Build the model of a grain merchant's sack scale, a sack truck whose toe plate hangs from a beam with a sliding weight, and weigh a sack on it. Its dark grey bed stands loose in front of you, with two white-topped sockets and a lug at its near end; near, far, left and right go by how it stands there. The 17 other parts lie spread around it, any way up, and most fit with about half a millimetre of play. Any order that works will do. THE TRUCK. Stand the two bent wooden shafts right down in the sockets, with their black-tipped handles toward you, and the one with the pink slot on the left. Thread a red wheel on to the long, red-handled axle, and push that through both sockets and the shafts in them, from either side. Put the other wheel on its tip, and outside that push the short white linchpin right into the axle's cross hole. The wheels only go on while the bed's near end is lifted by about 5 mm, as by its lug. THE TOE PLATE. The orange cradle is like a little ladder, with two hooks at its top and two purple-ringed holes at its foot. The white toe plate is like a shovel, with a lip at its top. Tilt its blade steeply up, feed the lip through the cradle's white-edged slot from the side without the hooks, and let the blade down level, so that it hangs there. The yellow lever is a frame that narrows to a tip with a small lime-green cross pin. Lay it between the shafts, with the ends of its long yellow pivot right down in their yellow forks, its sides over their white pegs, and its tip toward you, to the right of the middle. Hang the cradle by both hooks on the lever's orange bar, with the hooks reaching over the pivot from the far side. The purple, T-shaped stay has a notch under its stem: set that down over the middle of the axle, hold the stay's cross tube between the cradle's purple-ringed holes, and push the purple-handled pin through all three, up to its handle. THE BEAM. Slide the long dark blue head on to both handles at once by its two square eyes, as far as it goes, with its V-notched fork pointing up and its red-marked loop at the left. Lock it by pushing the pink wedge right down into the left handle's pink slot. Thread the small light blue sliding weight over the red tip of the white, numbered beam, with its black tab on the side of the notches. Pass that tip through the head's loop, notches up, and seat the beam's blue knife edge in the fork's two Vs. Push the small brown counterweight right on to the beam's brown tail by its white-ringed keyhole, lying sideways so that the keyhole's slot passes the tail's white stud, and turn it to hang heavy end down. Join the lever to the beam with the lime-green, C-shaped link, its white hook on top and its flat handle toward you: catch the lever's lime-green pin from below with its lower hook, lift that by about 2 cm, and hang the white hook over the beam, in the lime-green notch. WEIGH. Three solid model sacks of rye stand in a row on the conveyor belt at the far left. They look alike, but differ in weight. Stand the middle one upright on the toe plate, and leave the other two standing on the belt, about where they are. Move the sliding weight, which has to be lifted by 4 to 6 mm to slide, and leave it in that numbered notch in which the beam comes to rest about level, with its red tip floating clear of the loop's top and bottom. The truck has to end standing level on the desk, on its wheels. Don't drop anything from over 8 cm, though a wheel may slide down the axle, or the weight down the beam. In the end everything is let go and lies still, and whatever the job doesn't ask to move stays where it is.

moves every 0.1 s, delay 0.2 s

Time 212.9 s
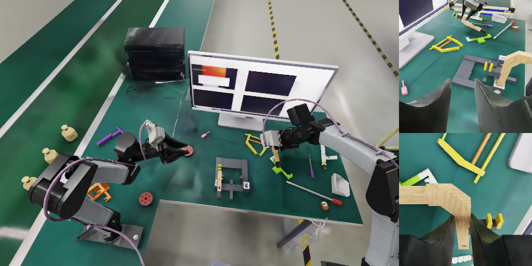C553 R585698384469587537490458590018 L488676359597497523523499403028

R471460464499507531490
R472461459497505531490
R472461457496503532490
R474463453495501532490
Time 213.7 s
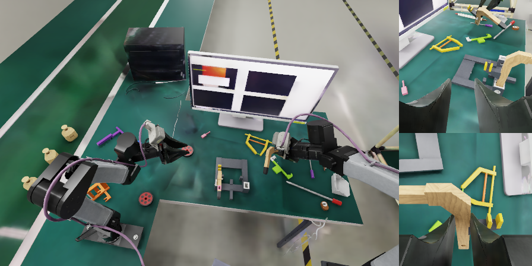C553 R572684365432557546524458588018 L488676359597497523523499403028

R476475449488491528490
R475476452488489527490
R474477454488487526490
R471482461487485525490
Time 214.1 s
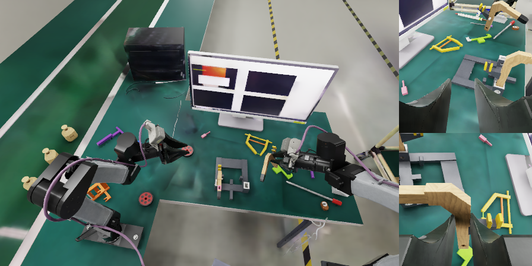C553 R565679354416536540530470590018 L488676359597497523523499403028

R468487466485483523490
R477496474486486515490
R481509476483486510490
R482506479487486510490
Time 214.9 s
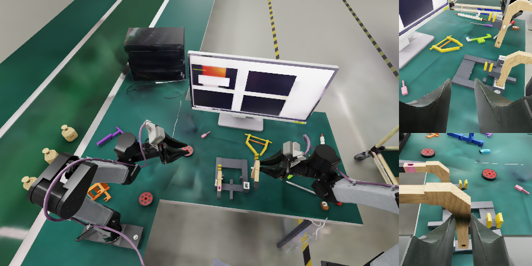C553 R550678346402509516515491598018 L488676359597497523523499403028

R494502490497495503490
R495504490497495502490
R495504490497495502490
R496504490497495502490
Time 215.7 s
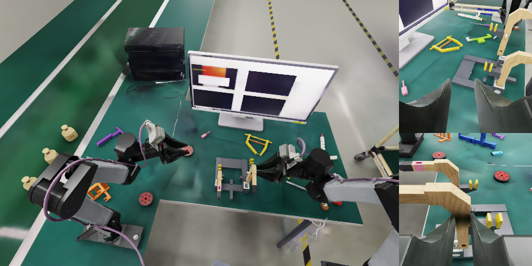C553 R548682344401505511510494599018 L488676359597497523523499403028

R499497492
R499497492
R499497492
R499498493
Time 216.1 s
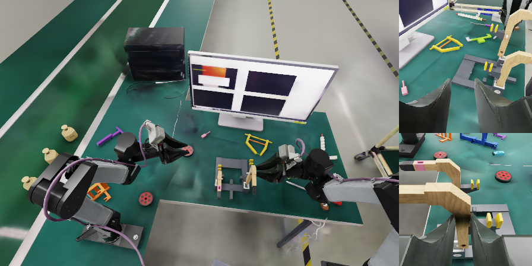C553 R548682344401505510510495599018 L488676359597497523523499403028

R499497496
R500497498
R500497499
R500497500
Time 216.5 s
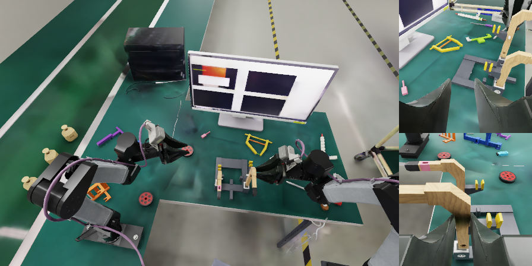C553 R547682342400505508508496600018 L488676359597497523523499403028

R500497500
R500497500
R500497500
R500497500
R500497500
R500497500
R500497500
R500497500
R500498500
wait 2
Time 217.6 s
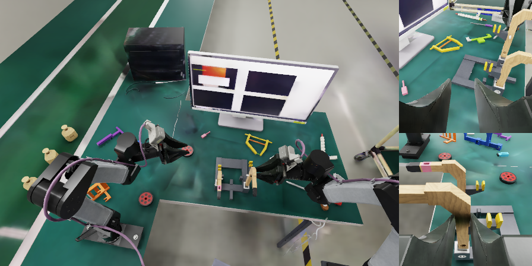C553 R547682342400505508508496600018 L488676359597497523523499403028

hold
R500501499
R499501498499500500490
R499503499
R499504500499500499490
R499506501
R499508501497500499490
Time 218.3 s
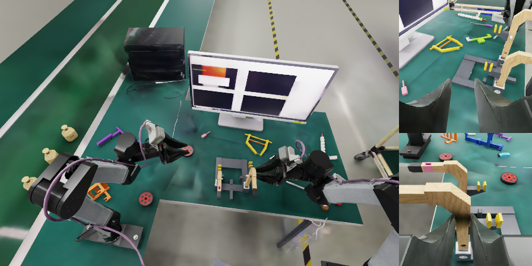C553 R547681342400504507507495600018 L488676359597497523523499403028

R499510502497500499490
R499512503497500498490
R499512503497500498490
R499512503497500498490
R499512503497500498490
R499512503497500498490
R499512503497500498490
R499512503497500498490
R499510503
R499505503
R500503502
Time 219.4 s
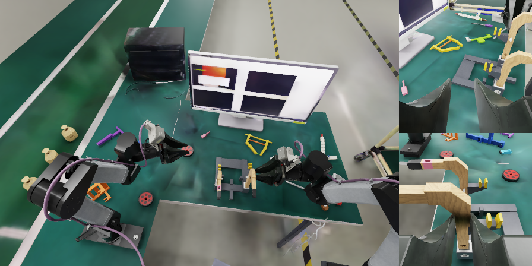C553 R547684342400506507507498600018 L488676359597497523523499403028

R500502502
hold
hold
hold
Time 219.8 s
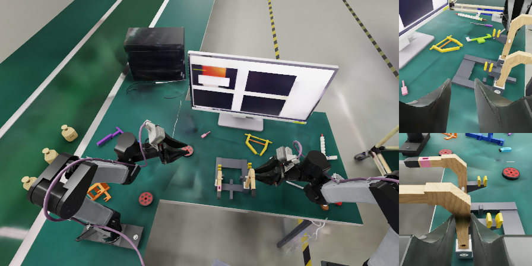C553 R546685342400506507507498600018 L488676359597497523523499403028

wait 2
R501501500
R501504499501500501490
R501505499
R502508498502500501490
R503510498
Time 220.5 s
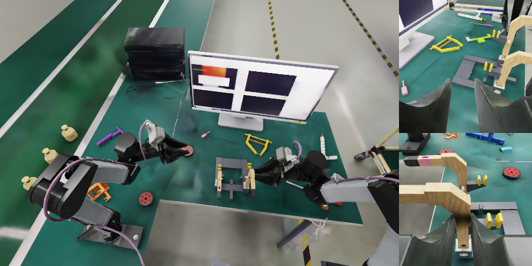C553 R546685342400506507507498600018 L488676359597497523523499403028

R503511498501501501490
R503511499
R503509499
R503509500
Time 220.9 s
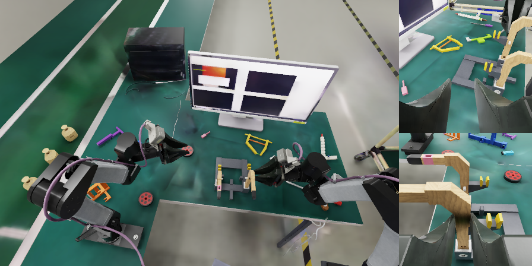C553 R546686341400503504504495600018 L488676359597497523523499403028

R503509500
R503509500
R502509500499502499490
R502509500498502499490
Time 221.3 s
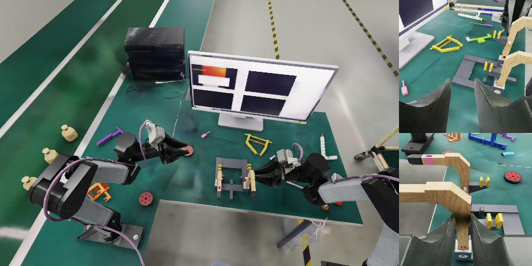C553 R546686341400503504504495600018 L488676359597497523523499403028

R502507500
hold
R500498498
R500498498
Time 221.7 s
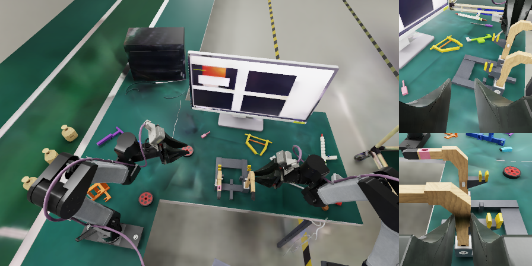C553 R547688342400504507507496600018 L488676359597497523523499403028

R500498498
R500498498
R500498498
R500498498
R500498498
R500498499
hold
R500502500
R500505500
R500508501
R500509501
R500511501
R500512501
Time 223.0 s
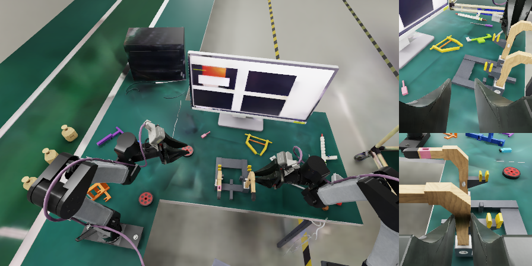C553 R547689341400504507507495600018 L488676359597497523523499403028

R500513502499501499490
R500511502
R500508502
R500508501
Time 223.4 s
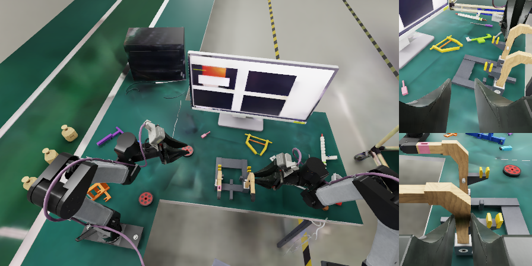C553 R547691341400503507507495600018 L488676359597497523523499403028

R500508501
R500508501
R500508501
R500506501
R500504501
R500503501
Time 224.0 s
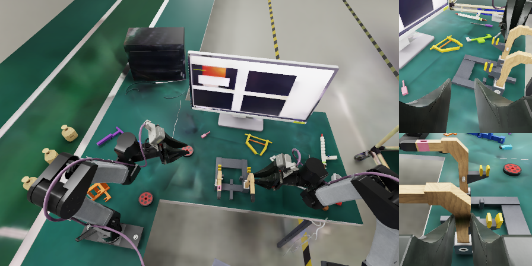C553 R547692342400504507507495600018 L488676359597497523523499403028

R500502501
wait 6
R500501501500500500514 L500500502501499500500
R500501500500500500512 L499499504502498500500
R509497499500500500510 L499499504
R517490499 L499500503
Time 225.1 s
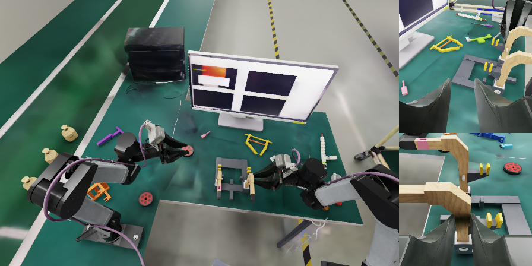C553 R547693341400505507507496600029 L488676359597497523523499403028

R530489504501503499500 L499500503
R539488508502505497500 L499500502
R533479509507504499500 L500500502
R529473513513505499500 L500500502
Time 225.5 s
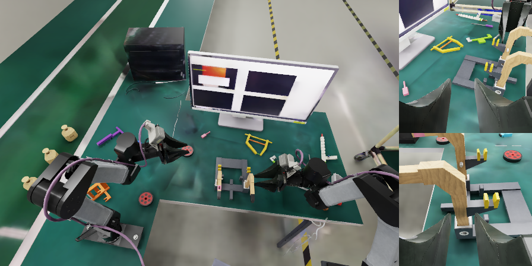C553 R556698343401510511512506599029 L488676359597497523523500403028

R529478516513506496500 L500500502
R534483521513508494500
R524480517516506496500
R525479516517506495506
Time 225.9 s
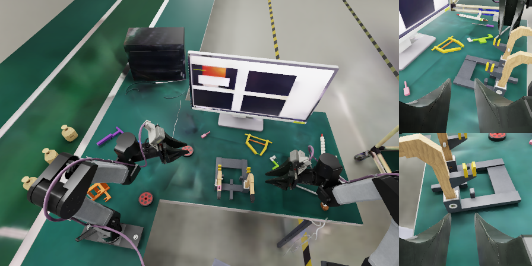C553 R568699347404518520521507597029 L488675360597497524524501403028

R530482514515507493506
R538483518516509491500
R528481516517506493500
R528483512517506492500
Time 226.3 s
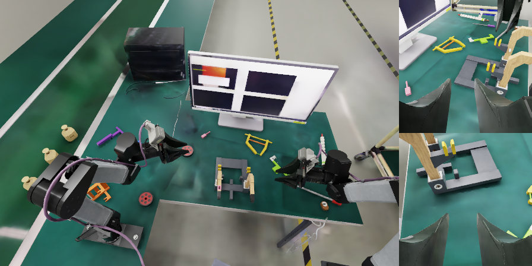C553 R579700350407525528530504595035 L488675360597497524524501403028

R532485509515506491500
R540485509514507489500
R530483509515505491500
R529483506515504491505
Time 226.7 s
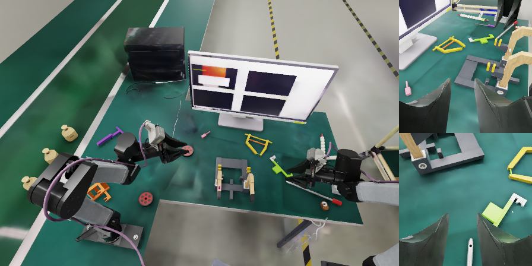C553 R590702351413534535538502593035 L488675360597497524524501403028

R533485501513504489505
R540486498512505488500
R529484502514502490500
R527484498514501490500
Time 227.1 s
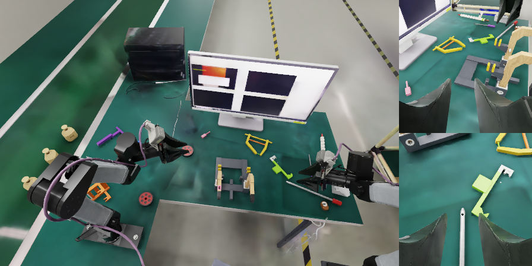C553 R602703348419543540544500590040 L488675360597497524524501403028

R530487491511501489500
R536486488511502487500
R526485495513500489500
R524486491512498489500
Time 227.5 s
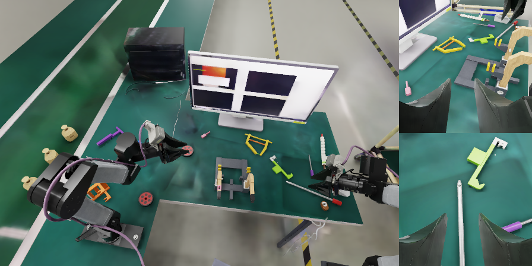C553 R612704342425551542548499588040 L488675360597497524524501403028

R525488483508499489500
R530487481509499488500
R523486491512498489500
R521487489510496489500
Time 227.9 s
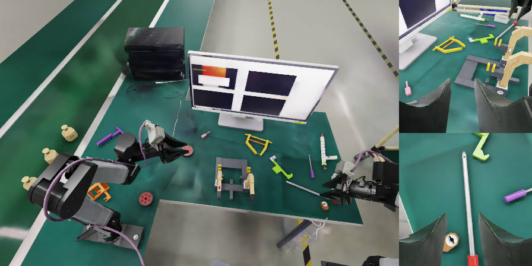C553 R620704334430558541550500586040 L488675360597497524524501403028

R522489481506496489500
R526487478506496488500
R523484493512495488500
R526491508510493488500
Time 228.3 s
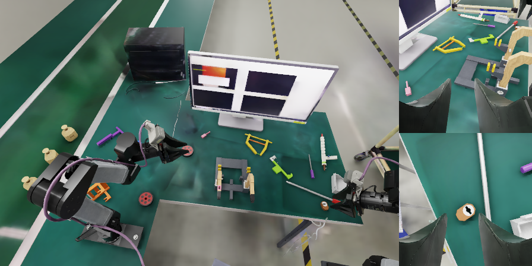C553 R625705322433565536551506586040 L488675360597496524524501403028

R527497515506493488500
R528502515503493489500
R522501512503494490500
R518500515505495492500
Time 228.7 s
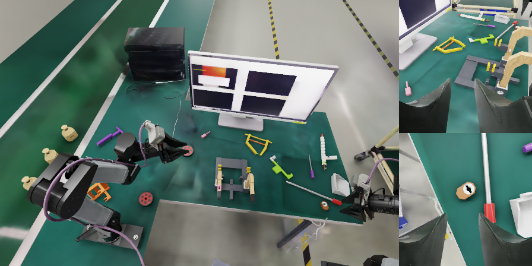C553 R632707321436570531548505588040 L488675360597496524524501403028

R514499517506496493500
R512499517506496494500
R511498517506497495500
R510497517506497495500
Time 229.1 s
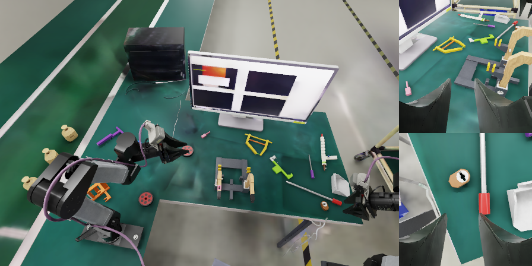C553 R636710322438574526545507589040 L488675360597496524524501403028

R510497518506497495500
R510497518507497495500
R509496518507497495500
R507494516507497496500
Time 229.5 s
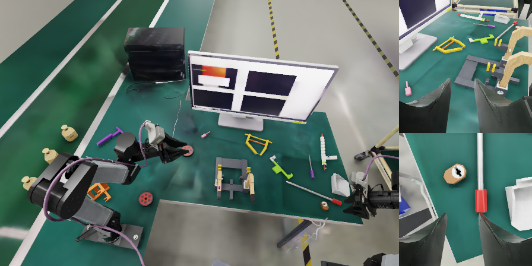C553 R637712323438575523545509589040 L488675360597496524524501403028

R506492515508497496500
R505491514508498496500
R504491514508498496500
R504491513508498497500
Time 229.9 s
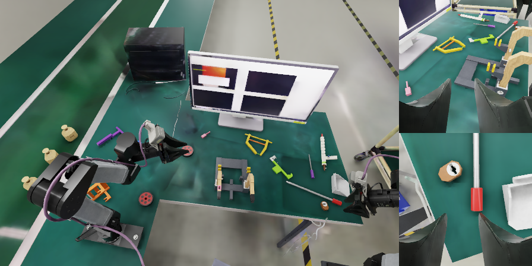C553 R638712324439576522544509589040 L488675360597496524524501403028

R504491513508498497500
R503491511507498497500
R502492508506499498500
R500494505505499499500
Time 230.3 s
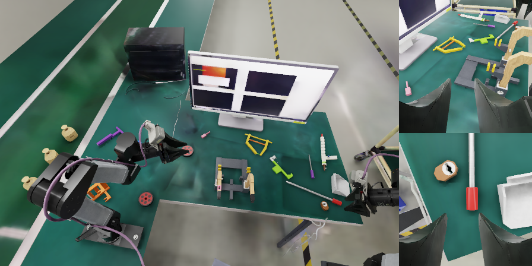C553 R639712326440576524544506590040 L488675360597496524524501403028

R499496503503499499500
R499498501
R498499501
hold
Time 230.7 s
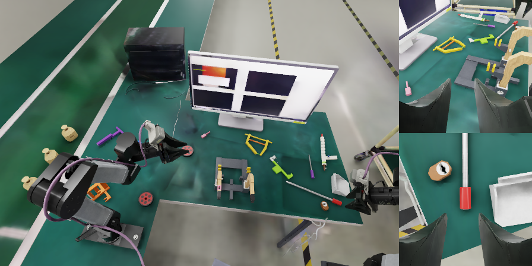C553 R640710327441576527543502590040 L488675360597496524524501403028

hold
hold
hold
R498505502
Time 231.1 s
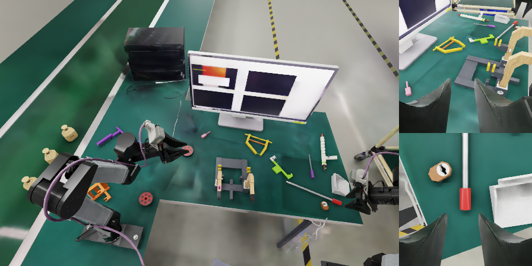C553 R640710327441576527543501590040 L488675360597496524524501403028

R496511504
R495511500
R492515494495501503500
R491519492494502504500
R491520491494502504500
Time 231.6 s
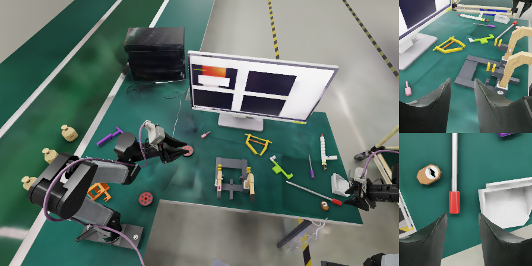C553 R640710331443576531541494591040 L488675360597496524524501403028

R490520489492502504500
R491520489492502504500
R492518488492502504500
R492519487492502504500
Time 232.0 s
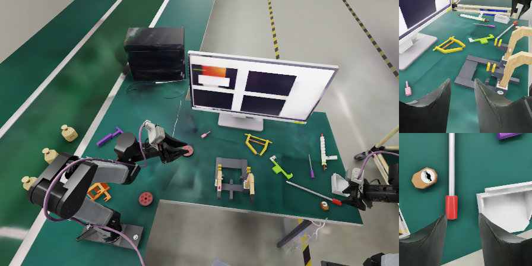C553 R639713333443576532541493591040 L488675360597496524524501403028

R491519488493502503500
R492518489492502503500
R493516487492502504500
R495514487492502503500
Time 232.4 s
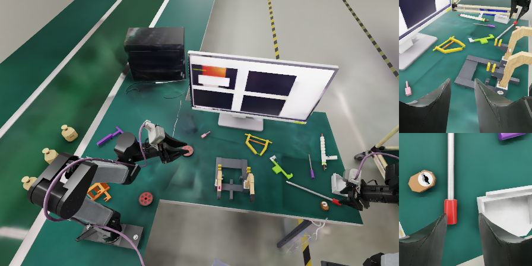C553 R638715333443576532541493591040 L488675360597496524524501403028

R495513488493502503500
R495513488493502503500
R495513487493502503500
R497510490494501502500
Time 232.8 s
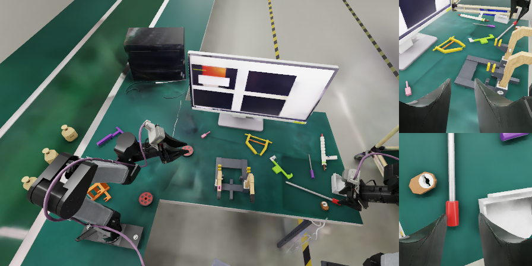C553 R637716332442575531542495591040 L488675360597496524524501403028

R499505495496501501500
R500502497
hold
hold
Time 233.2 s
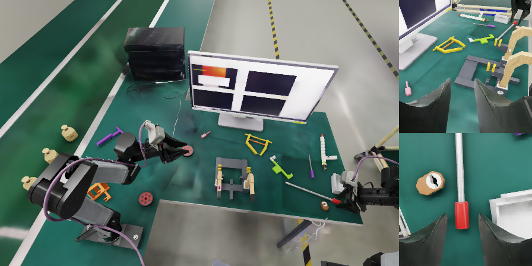C553 R636718330441575528543500590040 L488675360597496524524501403028

hold
R501500499500500499461
R501500500500500499461
R500500500500500500483
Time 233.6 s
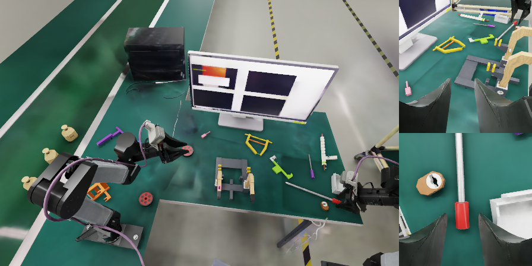C553 R636718330441575528543500590019 L488675360597496524524501403028

R500500500500500500486
R501500500500500500486
R501500500500500500486
hold
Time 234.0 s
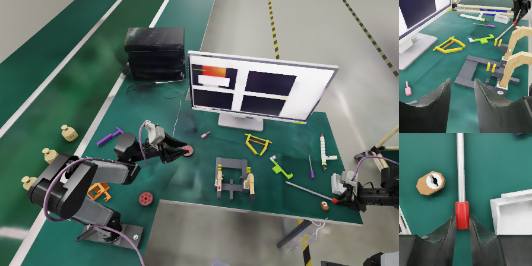C553 R636718330441575528543500590016 L488675360597496524524501403028

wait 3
R500491500 L502503506498496500506
R500481499 L505506511496493500506
R501471503 L506513521494486500514
R504461512506500498490 L507517527492481500511
R505468515508500497490 L504522531491477501517
R505480513507500498490 L502522533491475501511
